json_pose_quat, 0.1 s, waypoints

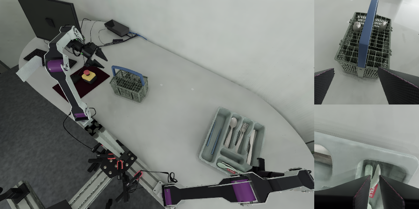R 312 -559 43, -1 29 -96, -92 -38 -11, 14. L 314 433 212, 35 -60 -72, -87 -50 0, 59. Camera -6 -250 816, 41 33 -85, 62 -78 -1
{"right": {"position": [0.312, -0.559, 0.043], "rotation": [0.121, -0.826, 0.544, 0.083], "gripper": 0.014}, "left": {"position": [0.314, 0.433, 0.212], "rotation": [0.185, 0.804, -0.464, 0.322], "gripper": 0.059}}

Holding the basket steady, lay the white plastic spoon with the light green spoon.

{"right": {"position": [0.311, -0.554, 0.081], "rotation": [0.120, -0.827, 0.544, 0.079]}, "left": {"rotation": [0.186, 0.804, -0.464, 0.323], "gripper": 0.060}}
